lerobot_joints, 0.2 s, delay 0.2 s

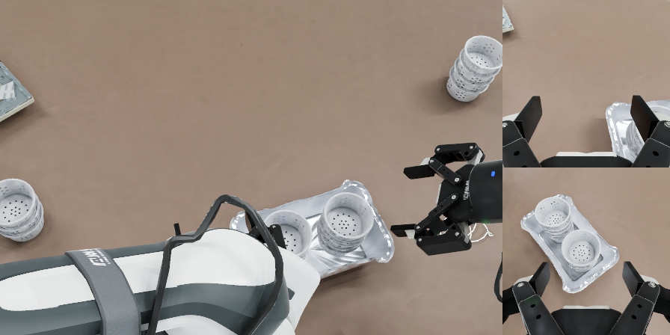R joints -10 -43 16 -164 64 122 -107, 350 -238 164, 20 65 -73, 96 -28 1, 88. L joints -35 -12 -45 -137 57 114 -123, 297 13 177, 81 22 -55, 26 -97 -1, 88. Camera 2 -2 867, 48 -4 -88, 4 -100 7
{"right_j1.pos": -10.0, "right_j2.pos": -42.8, "right_j3.pos": 16.2, "right_j4.pos": -164.0, "right_j5.pos": 64.1, "right_j6.pos": 122.2, "right_j7.pos": -106.5, "right_grip.pos": 100, "left_j1.pos": -35.5, "left_j2.pos": -11.7, "left_j3.pos": -44.6, "left_j4.pos": -137.3, "left_j5.pos": 57.4, "left_j6.pos": 113.6, "left_j7.pos": -123.1, "left_grip.pos": 100}

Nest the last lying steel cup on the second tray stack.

{"right_j1.pos": -11.8, "right_j2.pos": -42.1, "right_j3.pos": 16.8, "right_j4.pos": -162.8, "right_j5.pos": 62.2, "right_j6.pos": 120.9, "right_j7.pos": -106.5, "right_grip.pos": 100, "left_j1.pos": -35.5, "left_j2.pos": -11.7, "left_j3.pos": -44.6, "left_j4.pos": -137.3, "left_j5.pos": 57.4, "left_j6.pos": 113.6, "left_j7.pos": -123.1, "left_grip.pos": 100}
